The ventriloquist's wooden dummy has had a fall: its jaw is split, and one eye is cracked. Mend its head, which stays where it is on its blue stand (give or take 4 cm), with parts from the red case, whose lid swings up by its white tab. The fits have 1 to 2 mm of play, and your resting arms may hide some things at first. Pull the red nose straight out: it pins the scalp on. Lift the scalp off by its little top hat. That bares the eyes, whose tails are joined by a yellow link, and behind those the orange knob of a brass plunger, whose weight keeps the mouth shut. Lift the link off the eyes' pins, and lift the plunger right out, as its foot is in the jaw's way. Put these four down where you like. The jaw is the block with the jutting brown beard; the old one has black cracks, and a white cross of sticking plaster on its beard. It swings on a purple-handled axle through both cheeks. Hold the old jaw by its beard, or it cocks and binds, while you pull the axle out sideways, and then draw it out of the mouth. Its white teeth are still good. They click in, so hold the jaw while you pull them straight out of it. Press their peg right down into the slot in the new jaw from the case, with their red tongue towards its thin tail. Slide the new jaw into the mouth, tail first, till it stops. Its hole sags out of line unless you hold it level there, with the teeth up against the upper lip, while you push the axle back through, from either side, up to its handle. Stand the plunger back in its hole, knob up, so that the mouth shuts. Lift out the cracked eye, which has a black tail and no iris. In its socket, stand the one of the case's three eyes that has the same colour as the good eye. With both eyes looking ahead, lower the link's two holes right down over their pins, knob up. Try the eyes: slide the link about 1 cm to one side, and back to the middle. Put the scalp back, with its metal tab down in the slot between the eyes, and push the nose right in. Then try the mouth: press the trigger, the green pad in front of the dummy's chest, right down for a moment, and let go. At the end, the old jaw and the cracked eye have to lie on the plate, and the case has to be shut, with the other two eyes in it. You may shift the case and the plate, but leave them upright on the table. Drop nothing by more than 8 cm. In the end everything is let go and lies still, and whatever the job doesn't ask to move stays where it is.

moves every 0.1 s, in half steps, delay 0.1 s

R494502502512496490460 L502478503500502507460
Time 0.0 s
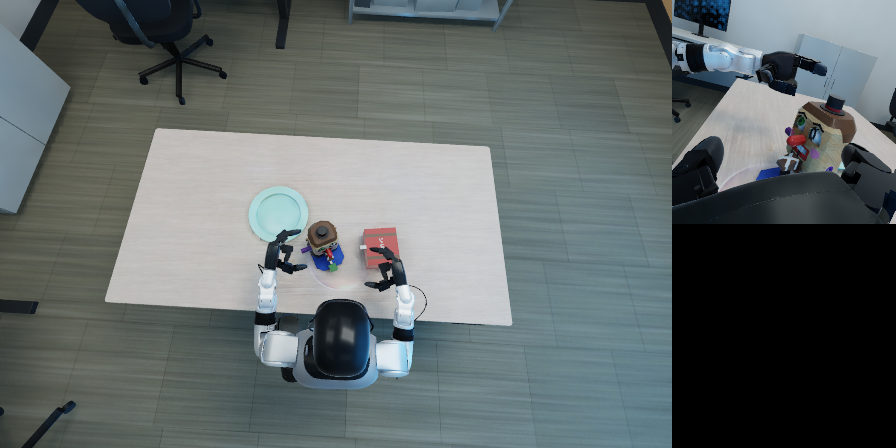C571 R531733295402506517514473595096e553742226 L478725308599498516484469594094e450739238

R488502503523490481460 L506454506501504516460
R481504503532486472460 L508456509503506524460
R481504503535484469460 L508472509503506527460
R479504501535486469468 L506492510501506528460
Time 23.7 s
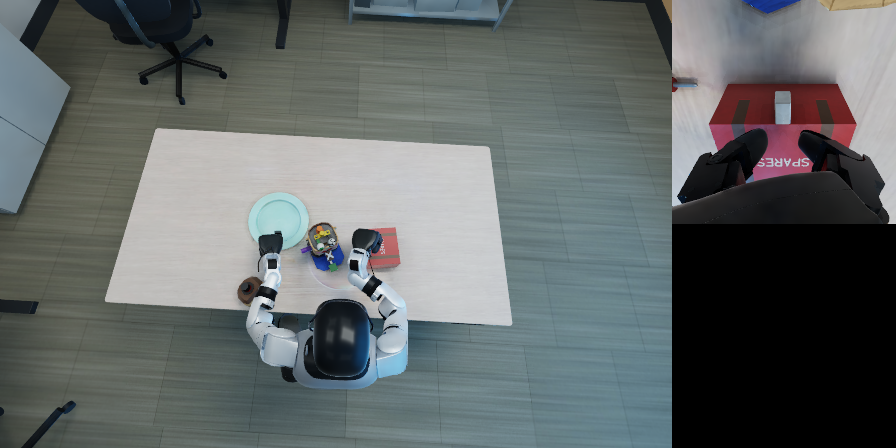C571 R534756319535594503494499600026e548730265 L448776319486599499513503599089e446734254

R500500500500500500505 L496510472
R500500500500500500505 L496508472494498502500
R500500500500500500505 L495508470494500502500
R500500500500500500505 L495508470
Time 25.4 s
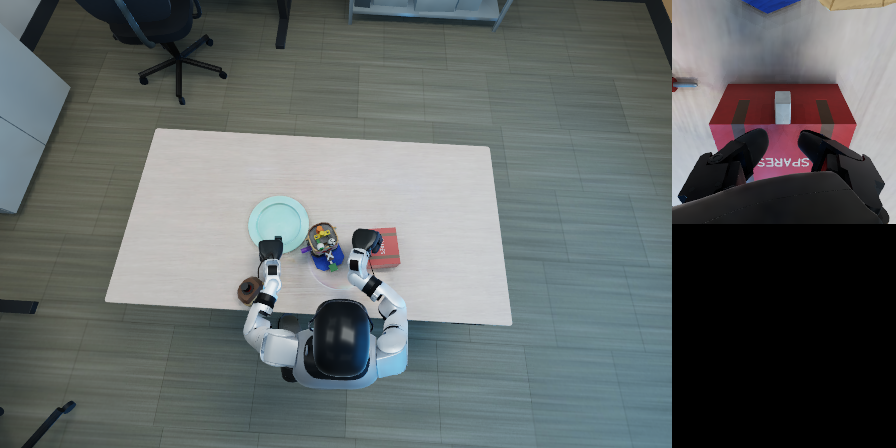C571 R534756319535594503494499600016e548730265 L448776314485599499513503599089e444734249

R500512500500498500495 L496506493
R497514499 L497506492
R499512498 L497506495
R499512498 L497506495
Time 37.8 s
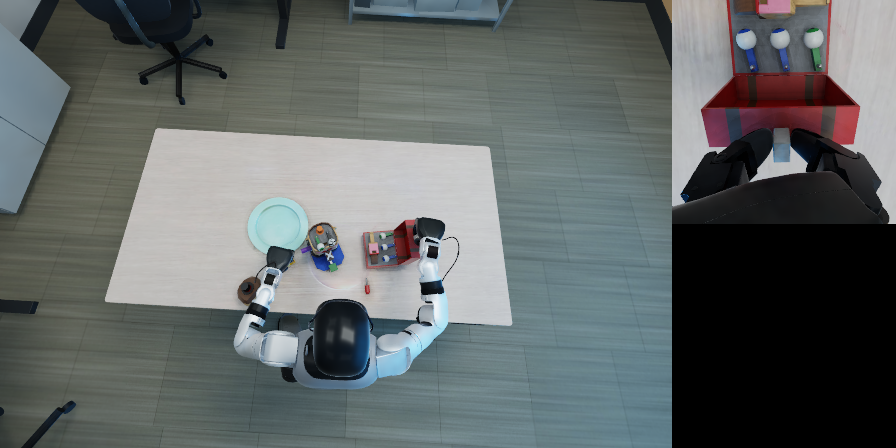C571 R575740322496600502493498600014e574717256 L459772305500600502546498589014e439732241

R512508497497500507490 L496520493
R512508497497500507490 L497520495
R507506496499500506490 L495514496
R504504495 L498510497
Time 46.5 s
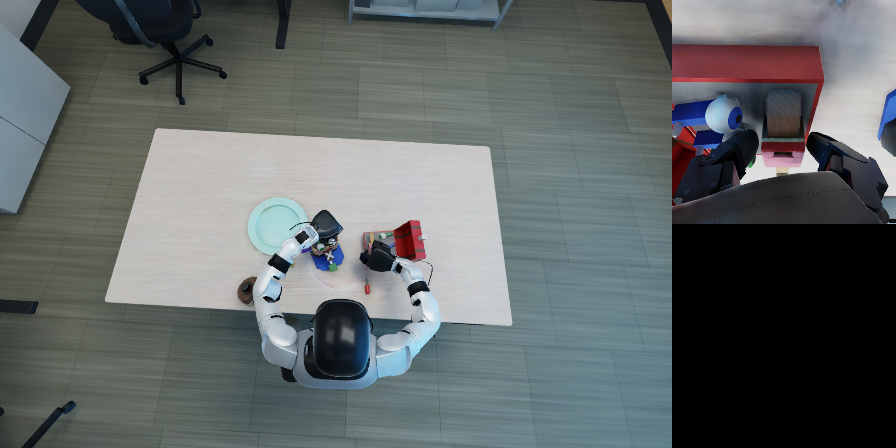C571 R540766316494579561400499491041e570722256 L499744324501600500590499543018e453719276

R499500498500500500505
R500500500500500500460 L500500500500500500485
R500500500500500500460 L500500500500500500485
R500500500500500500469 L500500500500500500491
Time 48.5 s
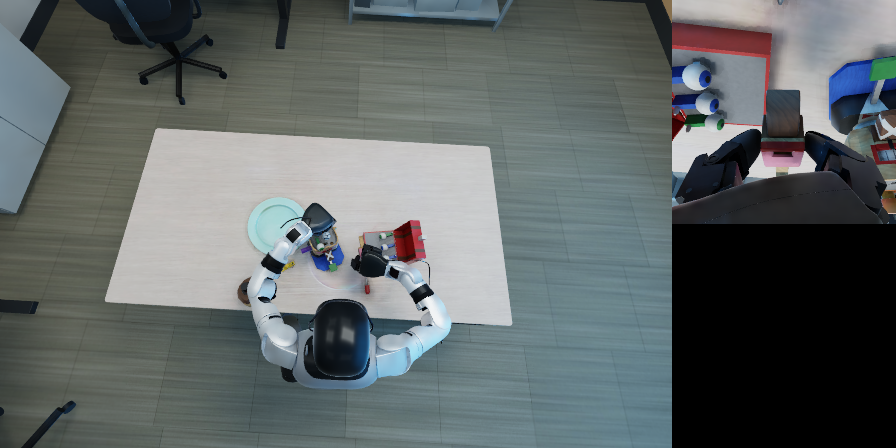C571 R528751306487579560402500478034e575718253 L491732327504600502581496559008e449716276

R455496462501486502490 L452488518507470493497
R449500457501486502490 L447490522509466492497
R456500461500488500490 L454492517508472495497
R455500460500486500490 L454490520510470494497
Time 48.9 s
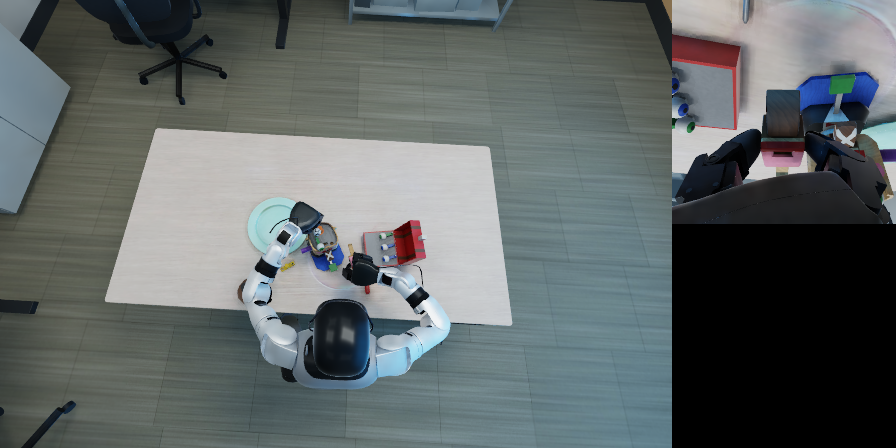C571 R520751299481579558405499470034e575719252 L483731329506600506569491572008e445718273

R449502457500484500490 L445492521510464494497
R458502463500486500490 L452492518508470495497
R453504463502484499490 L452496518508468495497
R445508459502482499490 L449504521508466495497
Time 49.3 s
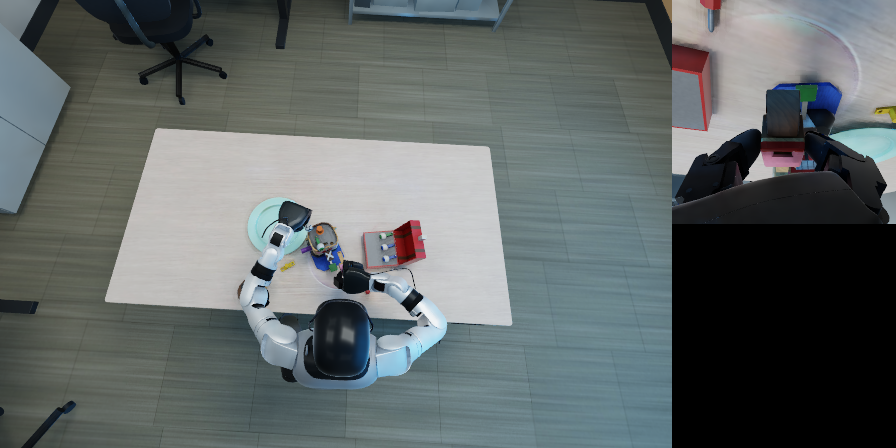C571 R513751294477579557407499463034e573722253 L476732332508599510556487582008e444719270

R454508465500484500490 L456504516507470496497
R452510469502484499490 L457510518508470495497
R443516470501480497490 L450520518508464495497
R450512473502482499490 L459520514507470496497
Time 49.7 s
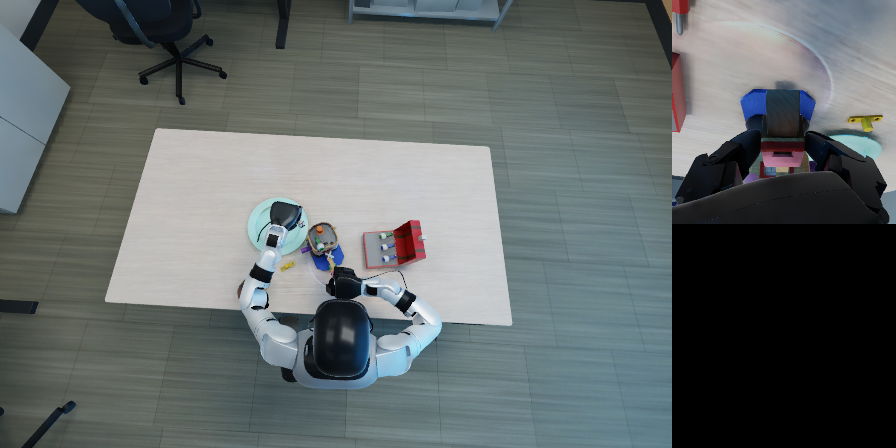C571 R502752288470578554412498453034e569725255 L468735335509598515539483590008e443721268

R451522479501482497490 L458528515508468497497
R444528483501480497490 L456542516508464495497
R451524486499484498490 L464538514505470497497
R461530491498486497490 L467544512506472498497
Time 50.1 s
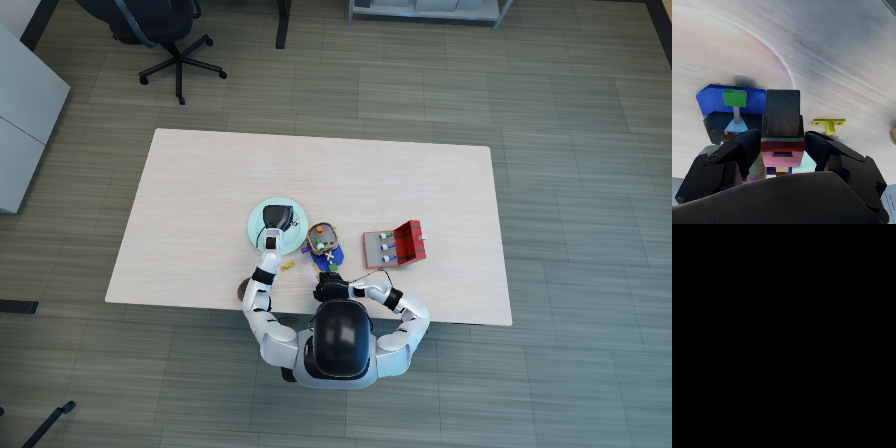C571 R493755285464578551417498444034e562728258 L462741337510598519521479596008e445725266

R461534494498484497490 L469556510506470498497
R451534493500482500490 L472564508506470498497
R463542495501486497490 L474568507504470500497
R471548495501490497490 L475574506506472501497
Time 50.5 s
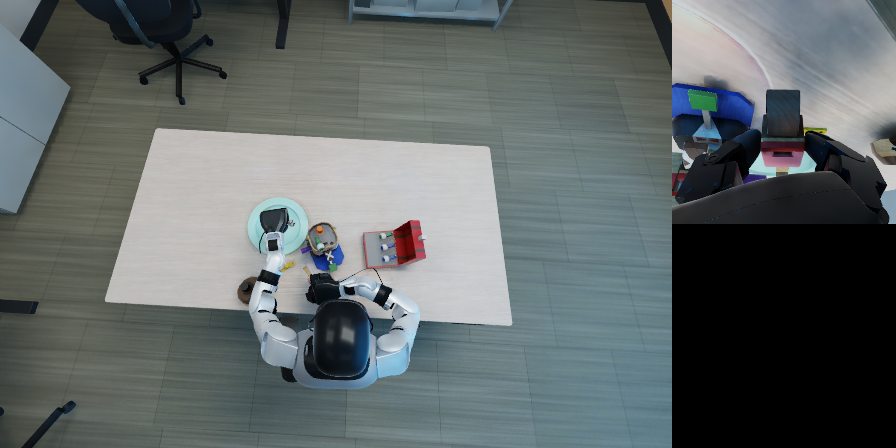C571 R487761285461579547422499438034e556730262 L458751338509597524504476597008e450729265

R475548497502490499490e473498517 L477578505504472500497
R482536497502492499490e481492519 L479560501504480502497
R488532496 L482548502503484501497
R492532491 L489538505503488501497
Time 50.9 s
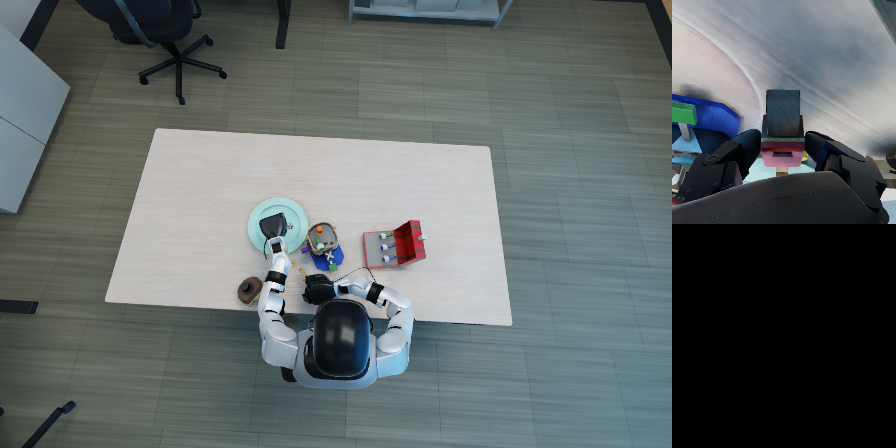C571 R484767285461579547424501435034e552730264 L455763339506596527490474596008e455731266

R491528494 L493540504502488499497
R495524496e491496508 L497534502503490501497
R494520494e491492513 L497528502503492501497
R495516492 L499520503
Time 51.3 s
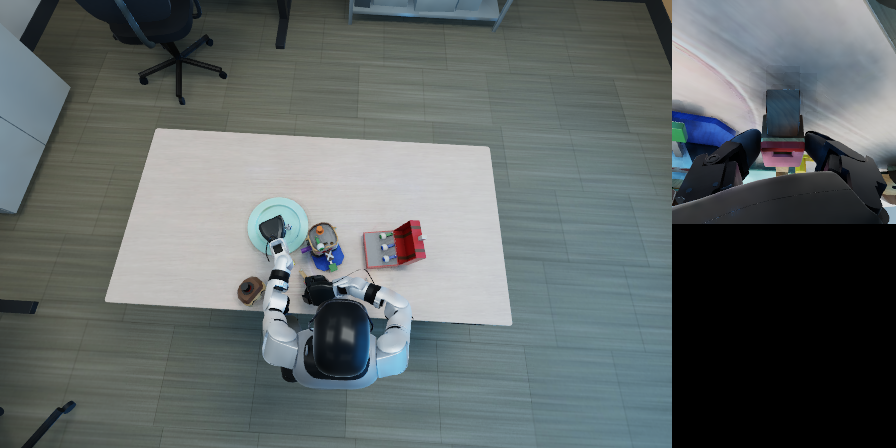C571 R483771285460579547425501434034e550730264 L453769339505596528482473595008e458731268

R496516493 L500516504501498502497
R494510494 L502516503501498502497
R494510494 L504516502501498502497
R494512494 L501516502500498500497
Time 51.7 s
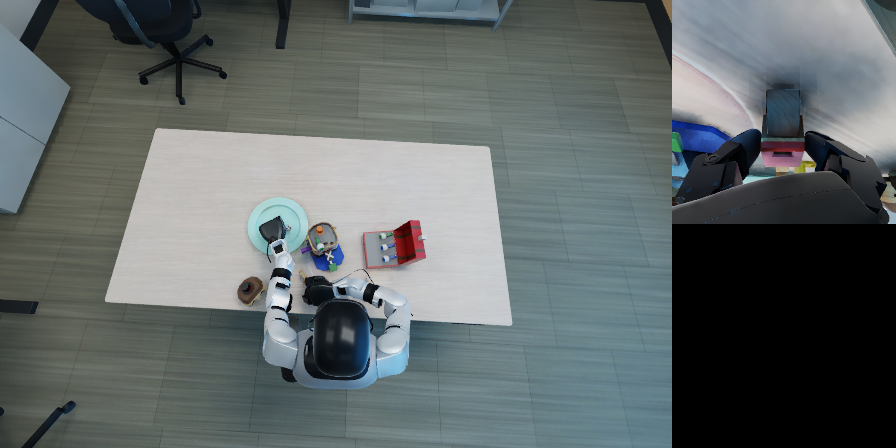C571 R483774285461579546424500435034e549730265 L453772339504596529479472594008e460730269

R494508494e492492510 L504510502
R497504495e495490510 L504504502
R497502492 L506502501
R497504492 L507502500
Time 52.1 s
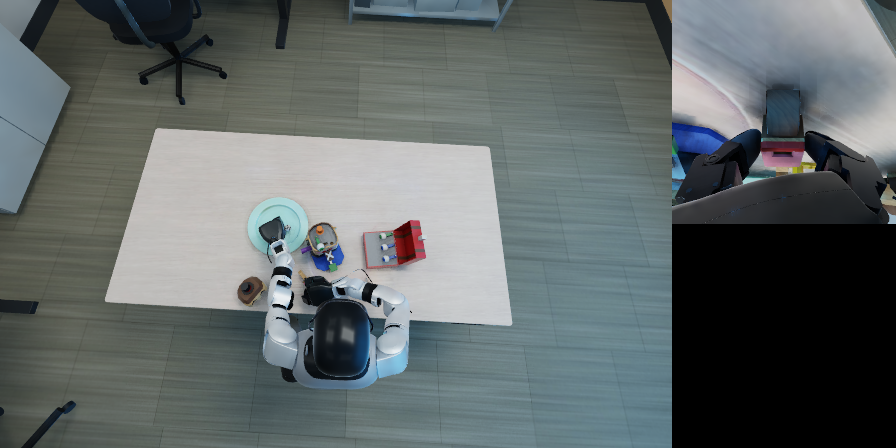C571 R482774285460579546425500434034e549729266 L452773340504595530478472593008e461729271

R497500495 L507502500
R498500497 L507500500
L507502500
L506500501
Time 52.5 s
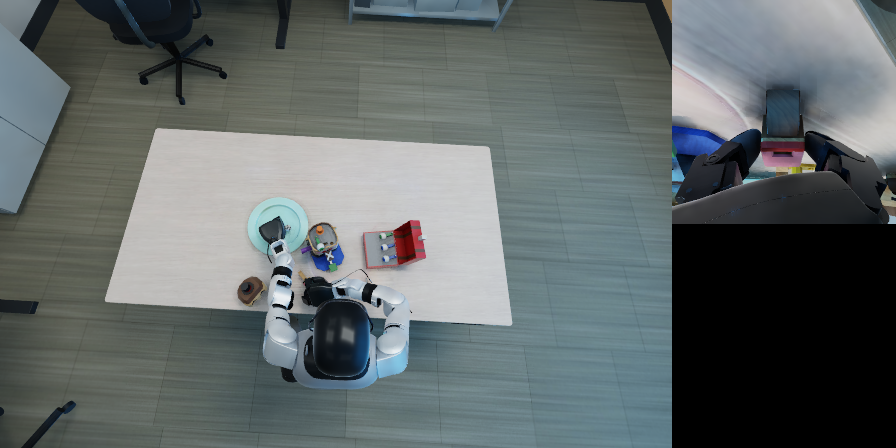C571 R482774285460579546425500434034e549729266 L452773340504595530478472593008e461729271

L504502500
hold
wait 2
R499500498500498500518 L502500499500500500540
R500500500500498500518 L500500500500500500540
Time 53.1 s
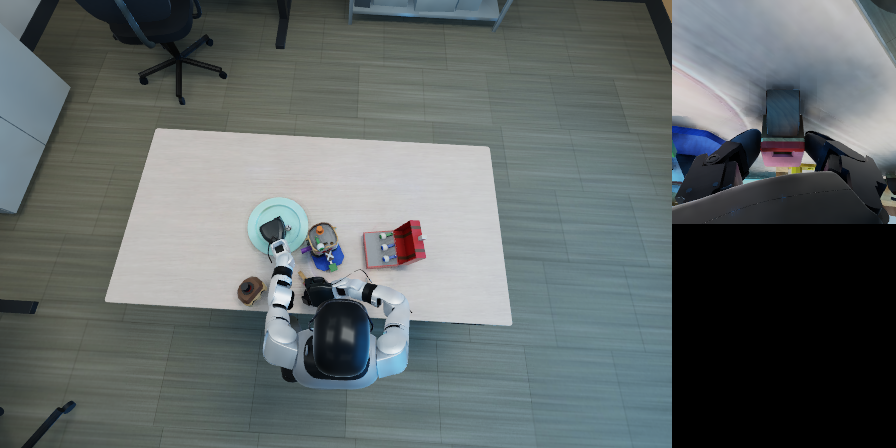C571 R482774284459579546425500434034e549729266 L453773340504596529479472594010e461730270

R507488493500500500515 L498480494501498502539
R516474488500500500509 L493456493504498502528
R524450478501502502507 L490414495505506504520
R527436476502502503506 L485382502505514504513
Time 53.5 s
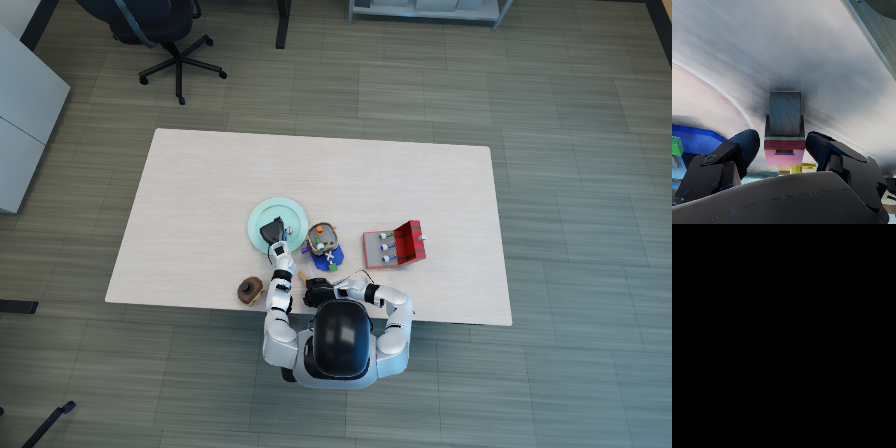C571 R485772282460579546425500434039e553728266 L453770337505596527479475595039e457731267

R522442490504506507506 L481382515502524506509
R512458504505506508506 L482398523500530507507
R508474516507508507505e515484502 L480420525499530506506
R512478523507510507505e515484502 L485420524498534504506
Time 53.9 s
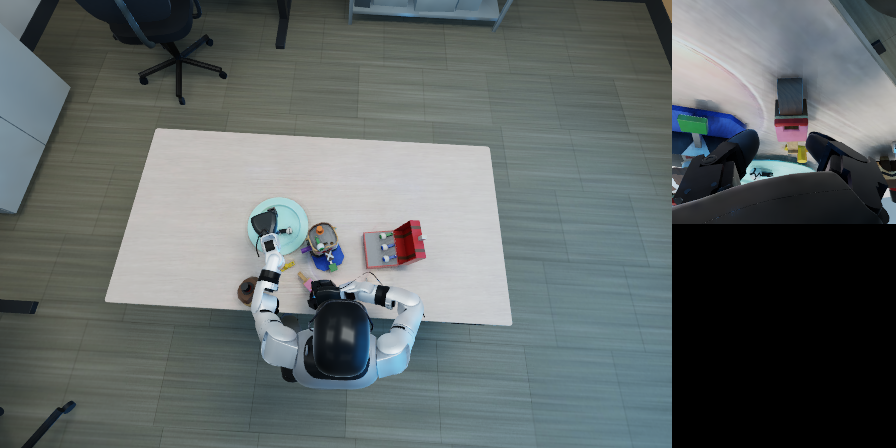C571 R489764282460577549423500436039e559724265 L449752340505597525496475597043e448727267

R518480524508512505505 L486416526497536502505
R513484517505510504505 L484434520497526502505
R513482520506510506505 L499448510496530500505
R514478526507512507505 L510450505495534503505
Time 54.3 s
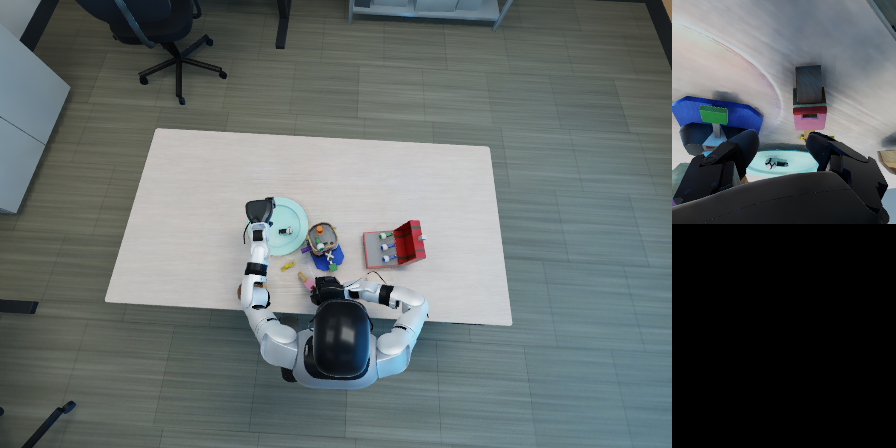C571 R492762285461575554420501440039e562722265 L449742344506598521516478596044e444719270

R521474534510514508505 L526450500494542506505
R520474532510514508505 L541460493494544506505
R520474532510514508505 L556474483494544506505
R520474532510514508505 L565480480496544505505
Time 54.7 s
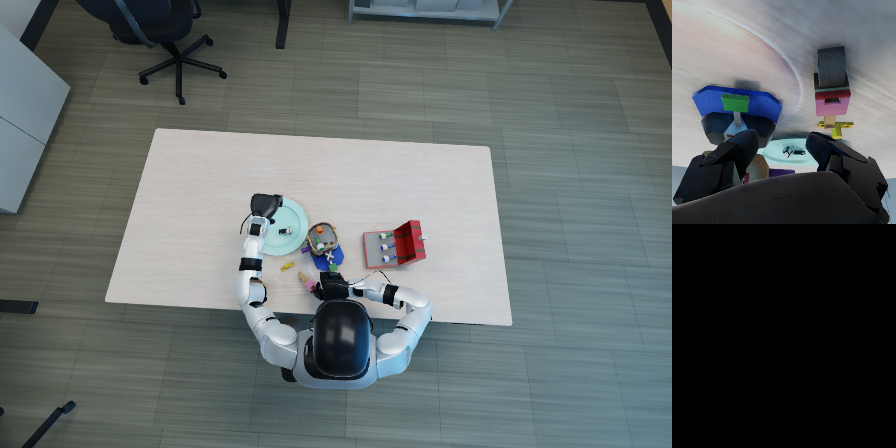C571 R496759290463571560415501447039e565721264 L456736343506599514542485589044e443714273

R520474532510514508505 L573482477496544505500
R522474531510514508505 L578480477498544504500
R514480522507510507505 L554484485500530500500
R513482525507510507505 L554484485500530500500
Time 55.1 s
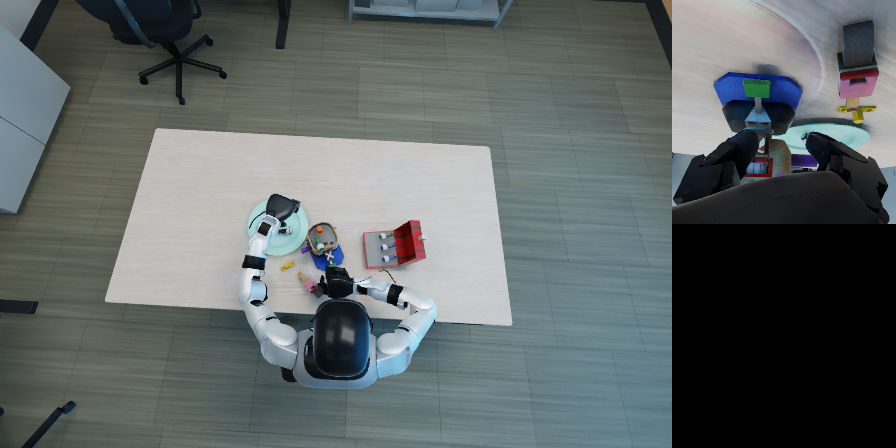C571 R500756294466567566412501453039e567720263 L468736338504600508564491576044e444713274

R514482529509510506505 L561484485498532501500
R514486526508510505505 L552482488499526498500
R513494532507510503505 L548486486497526499500
R508498535505508504505 L546484487497526499500
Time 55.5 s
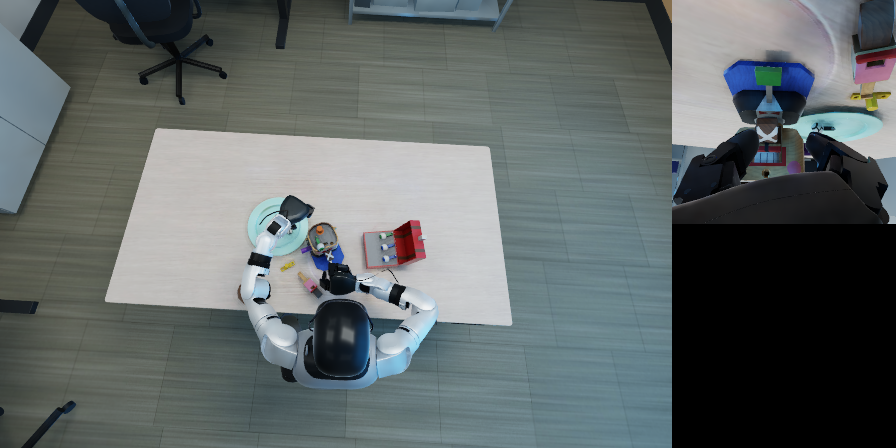C571 R501754297466564569410500456040e568719262 L477736335502600504576496565044e446713276

R508500535505508504505 L551484487497526499500
R504496526504506502505 L529486493501516497500
R502496522504506502505 L523492495500512496500
R498498520504504502505 L522492498500510496500
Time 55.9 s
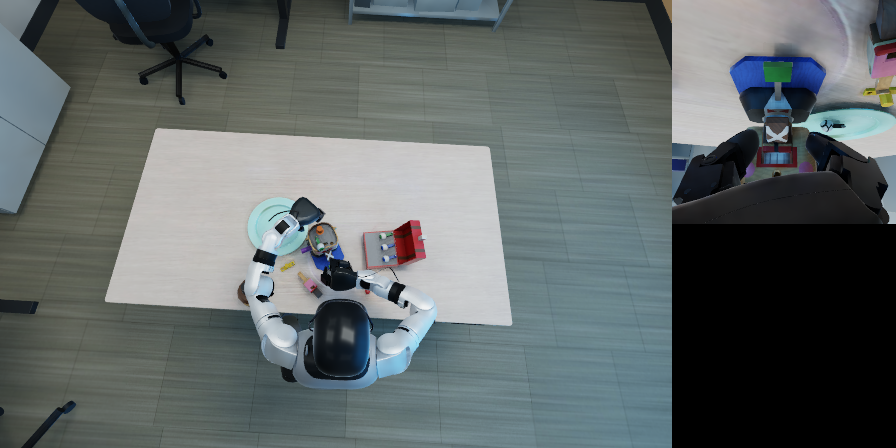C571 R502755301468563570409500459040e567720263 L483736332499600502585500553044e449712278

R500500522504504502505 L525492498501510494500
R501500521504504502505 L521490499501508494500
R500498519503504501505 L517490501501508494500
R499498517503502501505 L515490502502506496500
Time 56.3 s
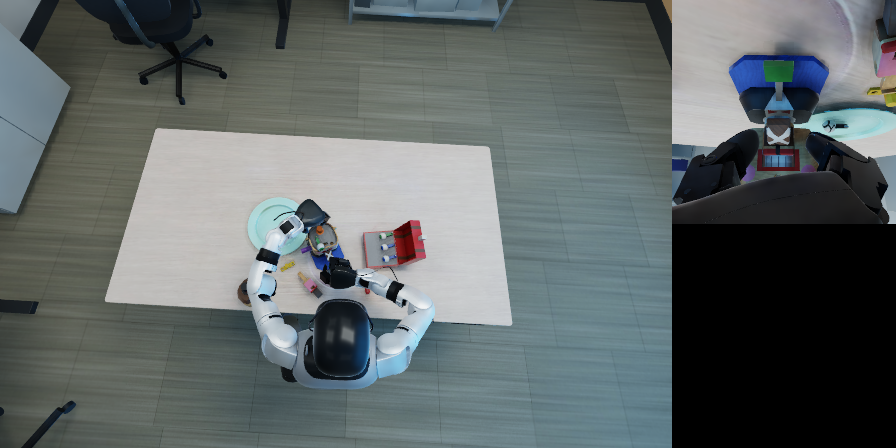C571 R501756303468563571409499459040e565721263 L487737331499600500588501547044e450712279

R499498517503502501505 L515490502502506496500
R500500514503502501505 L515490502502506496500
R501498513503502501505 L512488504503504493500
R502496511503502501505 L504486507503500493500
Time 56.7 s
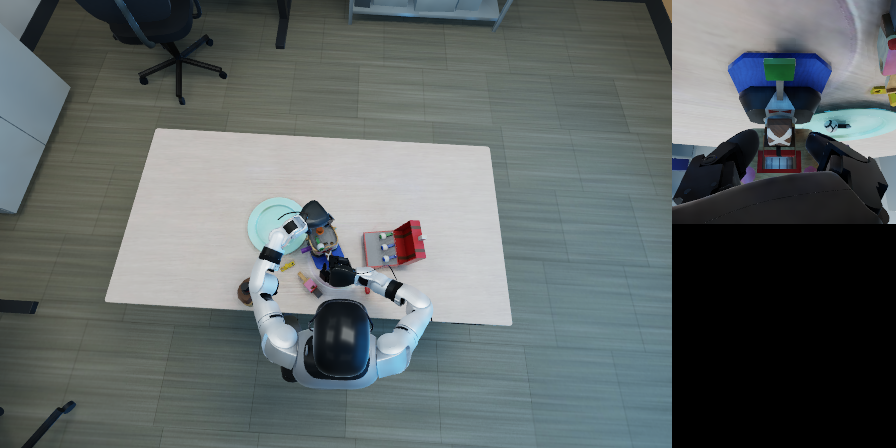C571 R501757304468563571409500460040e564721264 L490738330498600499590502543044e452712279

R501494509503502501505 L501484509503498493500
R500494507503502501505 L501484509504498495500
R500494507503502501505 L501484509504498495500
R502494506503502501505 L500484507503498493500
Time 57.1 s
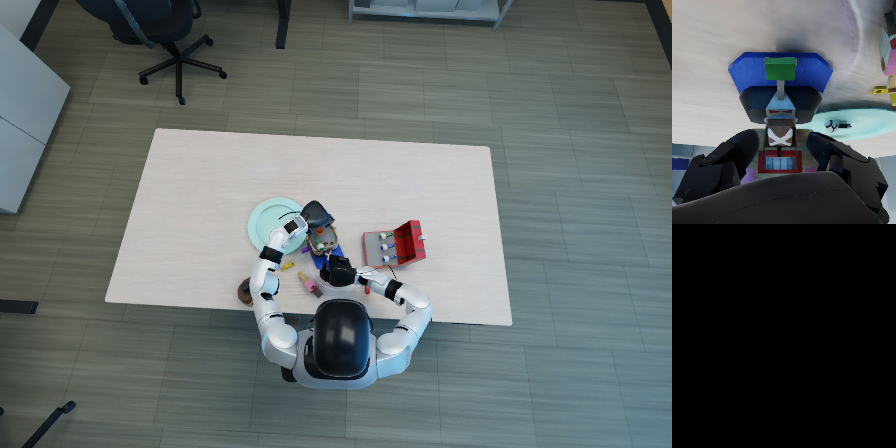C571 R501757304468563571408500460040e564721264 L490738330498600499591502542044e452712280

R502496506503502501505 L500486507503498493500
R500498504503500501505 L500490504
R502500503500500500505 L499494503
R500500500500500500505 L500496500
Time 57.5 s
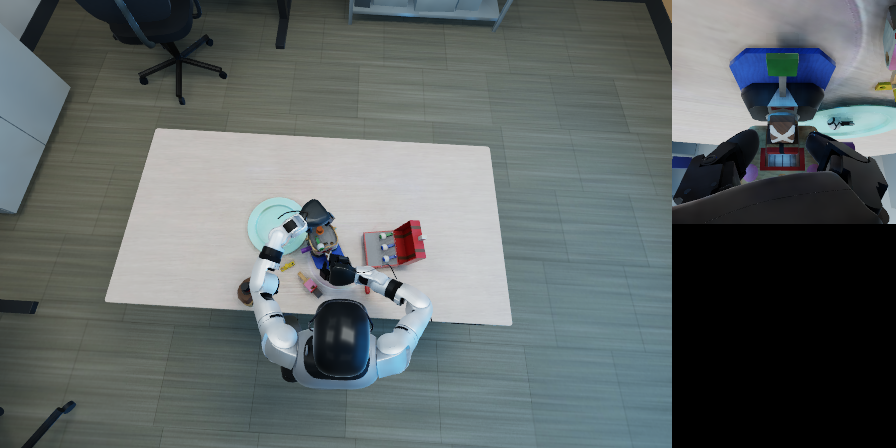C571 R501756305469562572408500461040e564721264 L490737331500600501590499543044e452712280

R499500498500500500505
R499500498500500500505
R499500498500500500505
R499500498500500500505
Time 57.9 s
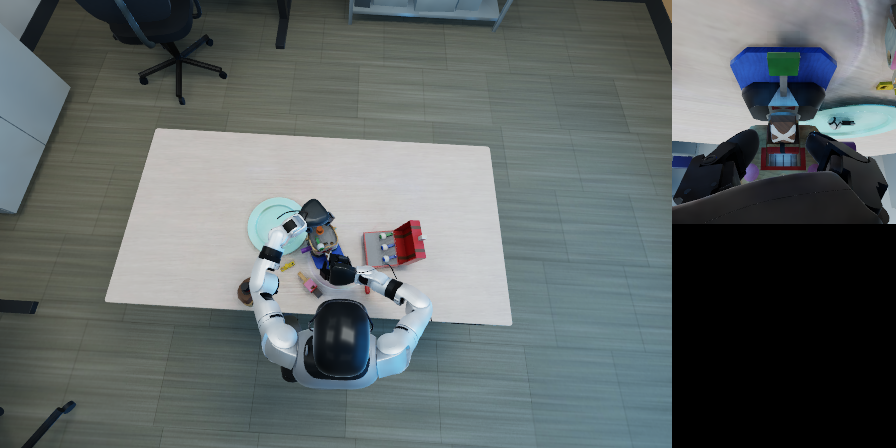C571 R501756305469562572408500461040e564721264 L490737331501600501590499543044e452712280

R494510509500500500494 L500500500500500500478
R490518518500498500494 L500500500500500500478
R496518519 L500502500500500500484
R502514518 L500510500500498500493
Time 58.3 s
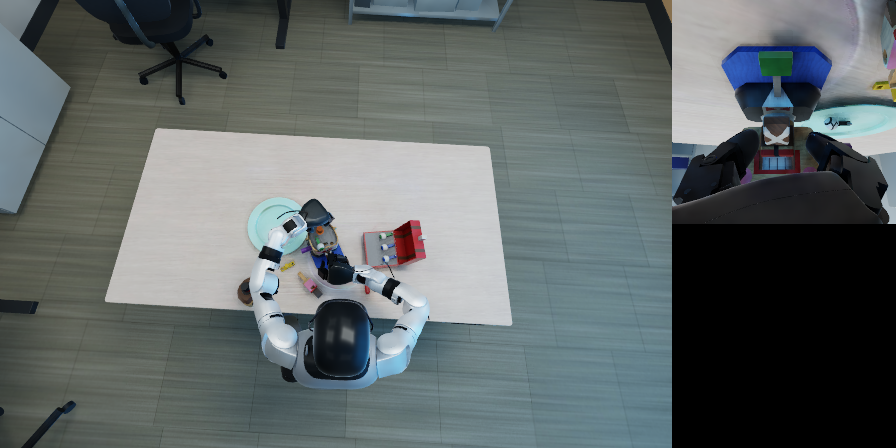C571 R500758307468562572408499460040e562722265 L490736331501600501590499543029e452712280

R500512512 L500518500
R498512511 L500522500
R499512510 L500524500
R499510510 L500526500
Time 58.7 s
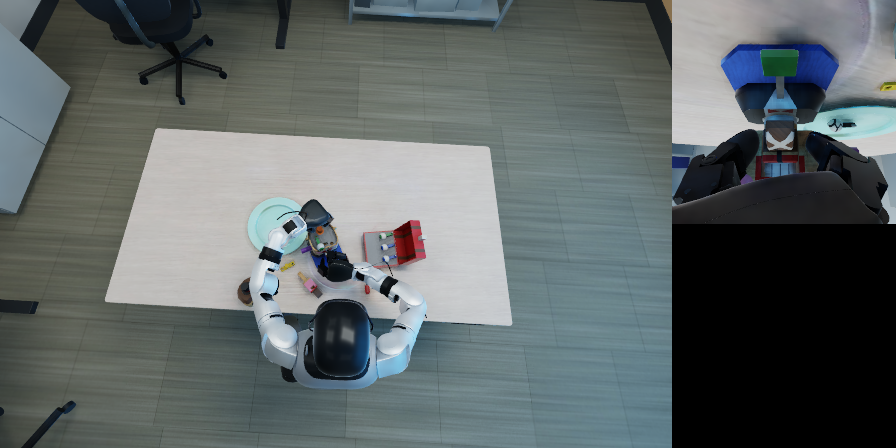C571 R499759309468562572408499460039e560723266 L490738331502600502590497544028e452713279

R498510508 L499528498
R498510508 L499528498
R500508504 L499522498
R501506502 L499516498
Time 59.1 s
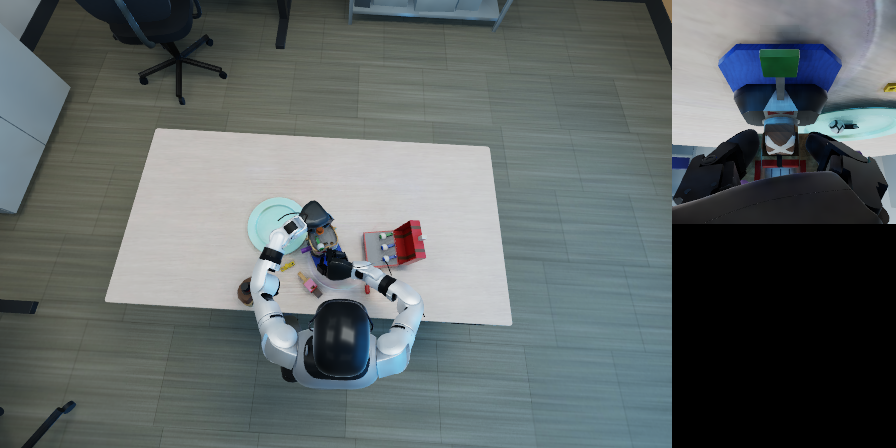C571 R499760310468562572408499460039e558723266 L490741331502600502590497544028e452713279

R502504499 L499512498
R502504499 L501510497
R502504499 L501510497
L501506497
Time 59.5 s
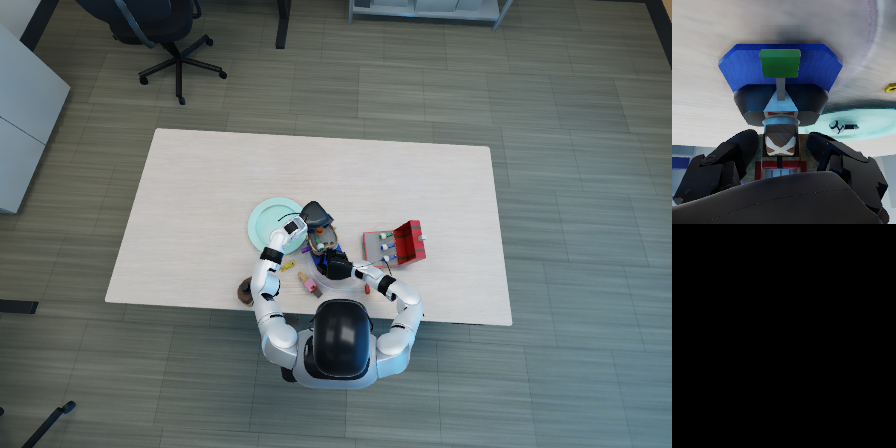C571 R499761310468562572408499460039e558723267 L490742331502600501590498544028e453713279

L499504498
hold
hold
hold
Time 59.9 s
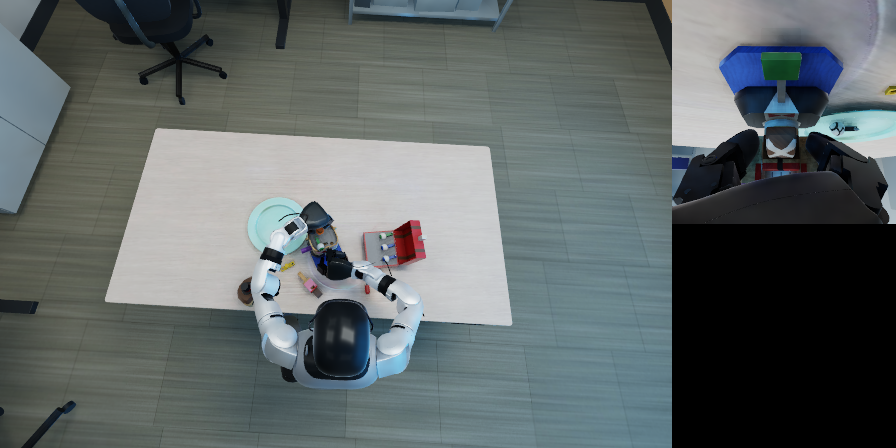C571 R499761310468562572408499460039e558723267 L490742331501600501590498544028e453714279

R500500500500500500463 L500500500498500501474
R500500500500500500463 L500500500498500501474
R500500500500500500474 L500500500500500500484
R500500500500500500481 L500500500501500502487
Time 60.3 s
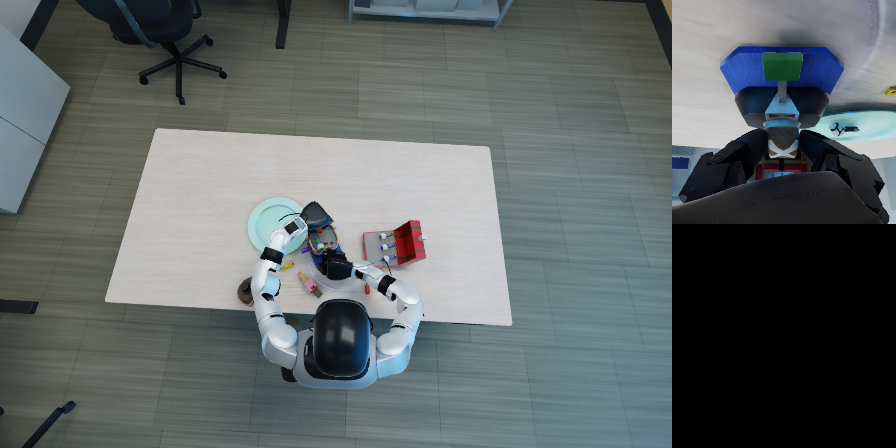C571 R499761310468562572408500460023e558723267 L490742331501600501590499544018e453714279

R500500500500500500481 L500500500501500502487
R500500500500500500481 L500500500500500500487
hold
hold
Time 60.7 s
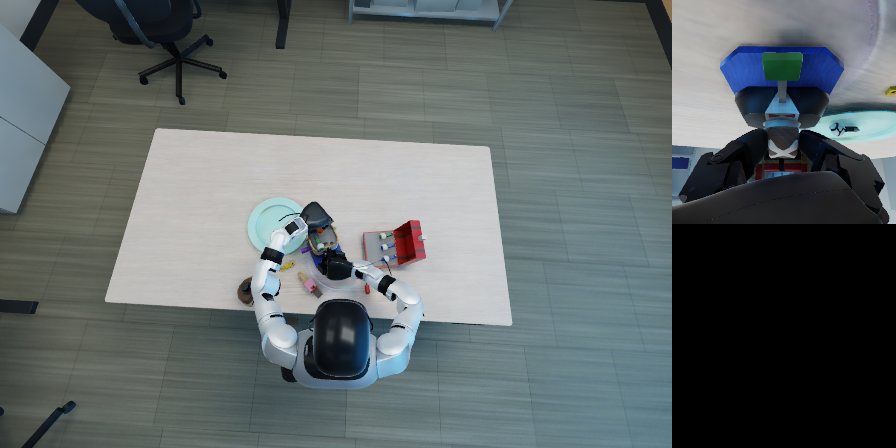C571 R499761310468562572408500460023e558723267 L490742331501600501590499544018e453713279

L500478500
L500456500
L502438499
L503426501
L503426501
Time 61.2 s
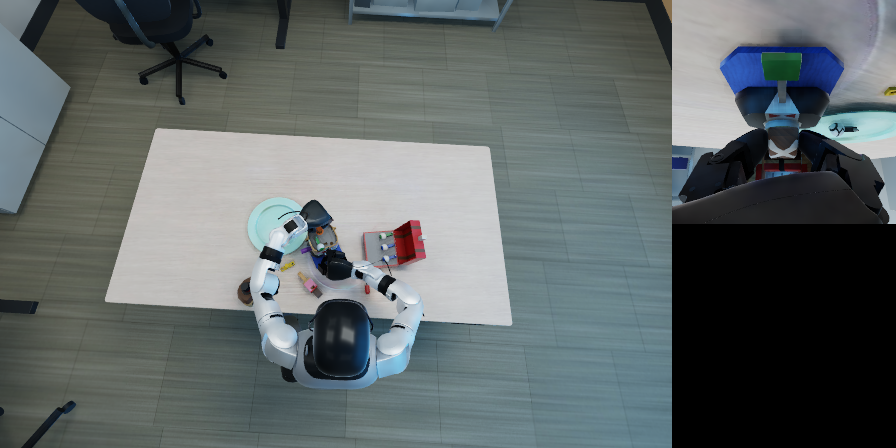C571 R499761310468562572408500460023e558723267 L490737331499600500590501544018e452712280

L504426502
L477420493502492496490
L450414485501484494490
L430434476501478494490
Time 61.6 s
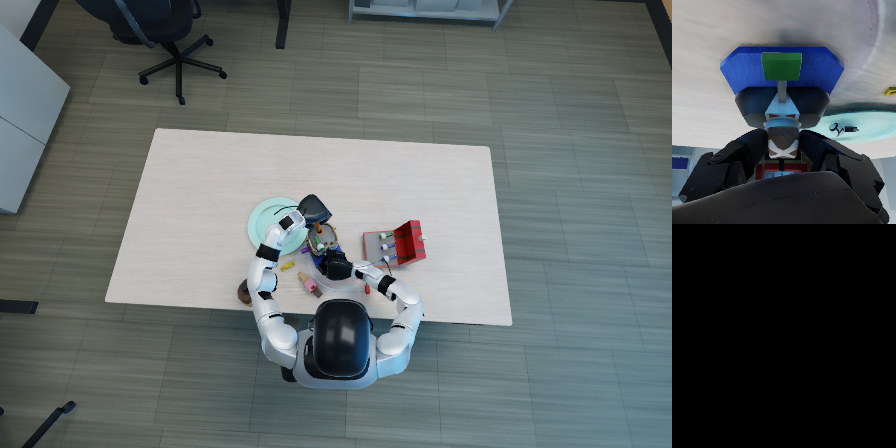C571 R499761310468562572408500460023e558723267 L485724330498600500588502548018e449708279

L431464473503480493490
L428484472504480495490
L454482484504486495490
L454480487504486495490
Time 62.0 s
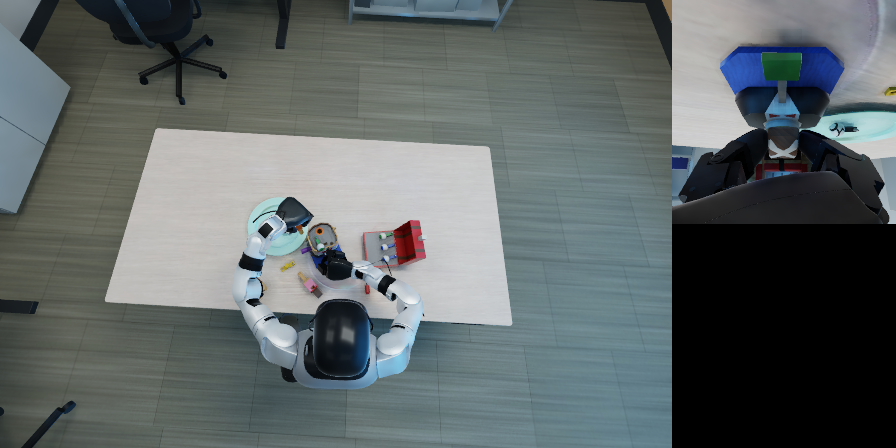C571 R499761310468562572408500460023e558723267 L472721325498600499581502558018e440708273

L444484483504482495490
L421488477505476497490
L450486485504484495490
L452484488506486494490
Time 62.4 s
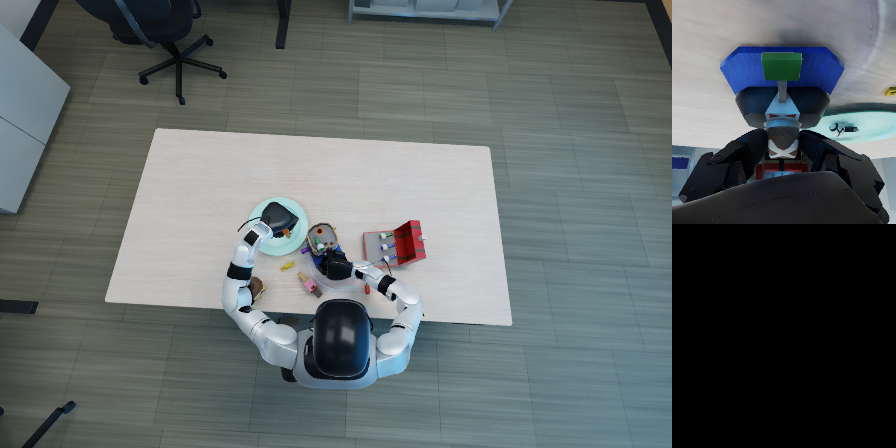C571 R499761310468562572408500460023e558723267 L462721322498600498574503567018e434708266

L441486485506484494490
L419490478505478497490
L449486487505486497490
L452492488508484497490
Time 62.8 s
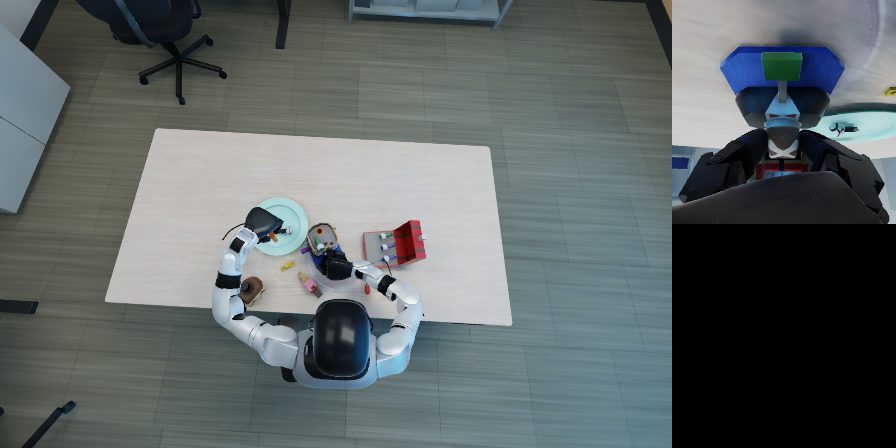C571 R499761310468562572408500460023e558723267 L451722318499600498567502574018e429707260

L442504487508482497490
L423514480506476498490
L450500492508484497490
L452512495506482498490
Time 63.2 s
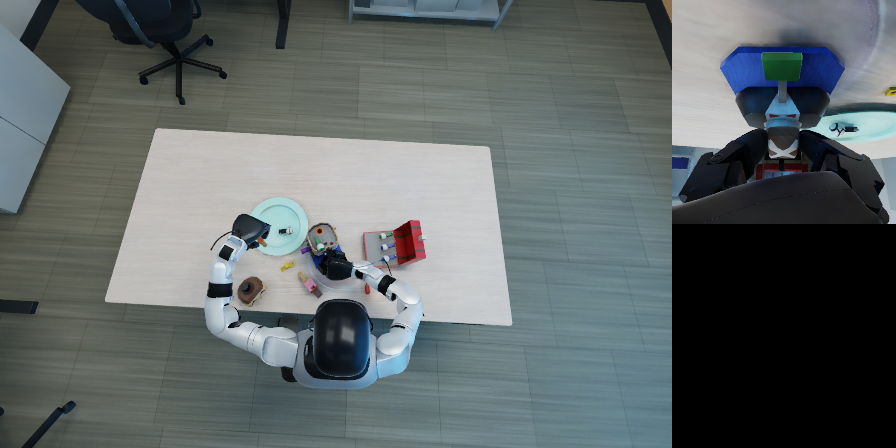C571 R499761310468562572408500460023e558723267 L442725315500600498559501581018e427708253

L448528493507482500490
L435548487504476502490
L455528493506484501490
L466534498506486501490
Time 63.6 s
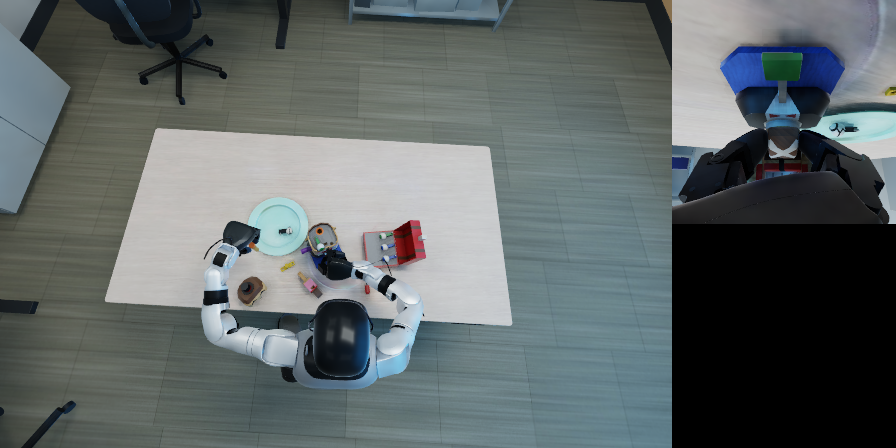C571 R499761310468562572408500460023e558723267 L434732313500600499551501586018e426710249

L466548498506486501490
L460570492503482501490
L468548494501486502490
L472550494501488502490
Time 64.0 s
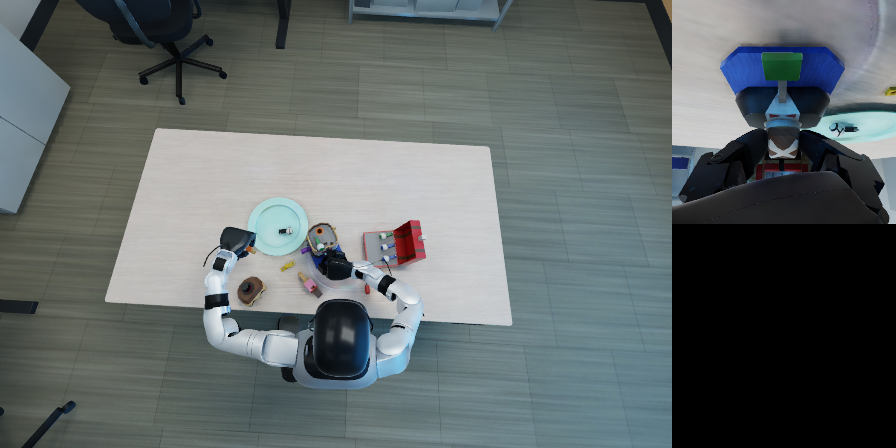C571 R499761310468562572408500460023e558723267 L430742312501600500545499590018e427713247

L471558495502488503490
L470574493499486503490
L472556494499488503490
L475546494499490503490
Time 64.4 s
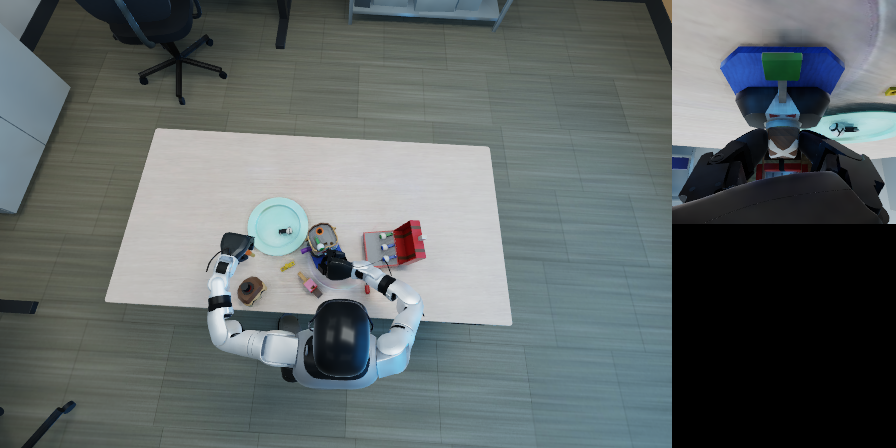C571 R499761310468562572408500460023e558723267 L427751311501600501540499592018e428717246

L478538495501492502490
L480538494499492503490
L482532495499492503490
L483526496499494503490
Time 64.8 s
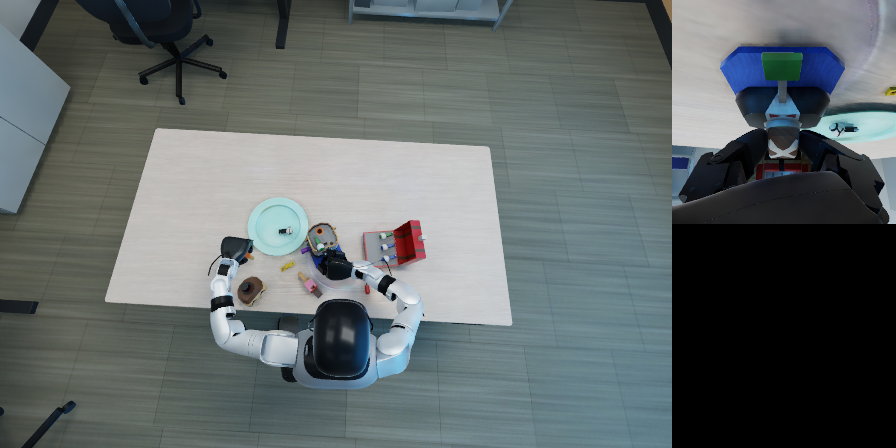C571 R499761310468562572408500460023e558723267 L425759311500600500536500593018e429719247

L486520497
L486518497501496502490
L490516495
L488516496501496502490
